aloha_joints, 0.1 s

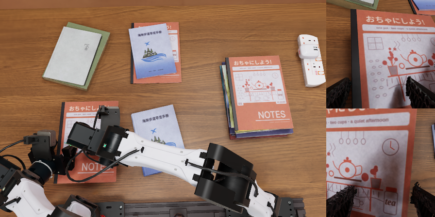R joints 69 124 99 -48 12 66, 215 198 87, 33 23 -92, 6 -97 -22, 64. L joints 57 62 22 -35 50 54, 202 324 85, 74 -27 -62, -16 -96 22, 64. Camera 32 35 897, 32 -1 -95, -3 -100 0
[0.998, 1.084, 0.387, -0.613, 0.875, 0.944, 0.71, 1.207, 2.157, 1.723, -0.837, 0.216, 1.157, 0.71]

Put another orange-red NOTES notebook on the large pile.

[0.820, 0.877, 0.310, -0.575, 0.950, 0.664, 0.71, 1.180, 2.010, 1.624, -0.752, 0.149, 1.108, 0.71]
